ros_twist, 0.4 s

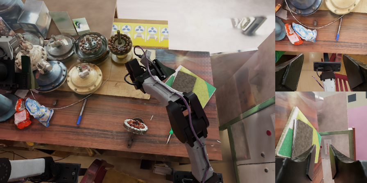R 469 -181 128, 66 -72 -21, -11 -38 92, 30. L 268 357 320, 48 0 -88, 3 -100 2, 87. Camera 25 -50 827, 43 3 -90, 6 -100 0

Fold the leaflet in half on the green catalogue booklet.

right_twist: {linear: {x: -0.084, y: 0.020, z: 0.068}, angular: {x: 0.28, y: -0.14, z: -0.01}}
right_gripper: {position: 0.031}
left_twist: {linear: {x: 0.000, y: 0.000, z: 0.000}, angular: {x: 0.00, y: 0.00, z: 0.00}}
left_gripper: {position: 0.087}
